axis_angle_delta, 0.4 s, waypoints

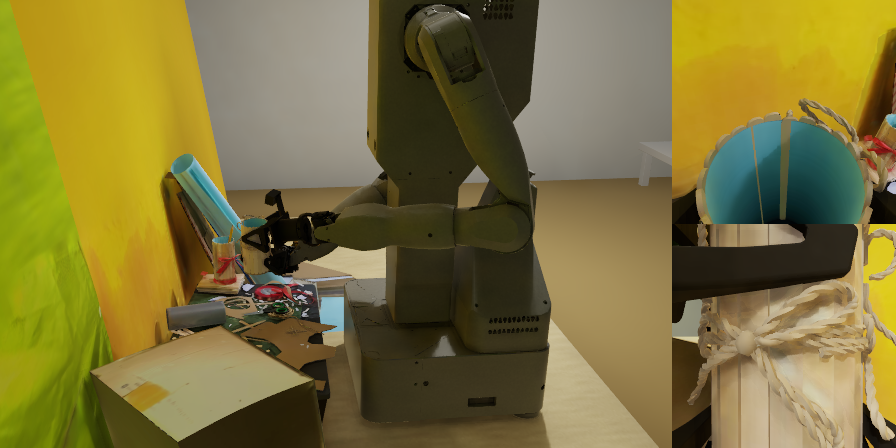R 450 95 245, 44 82 36, 88 -47 0, 66. L 455 86 315, 86 -46 -21, -46 -88 7, 66. Base. Camera 416 1848 979, -9 -93 -34, -100 10 0

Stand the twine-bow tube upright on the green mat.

right position: 0.0 0.5 0.5; rotation: 0.92 -0.38 -0.14 3.9; gripper: 2.5
left position: -0.1 -0.3 0.7; rotation: 0.92 -0.37 -0.13 3.9; gripper: 2.6
base: 0.0 0.0 0.0
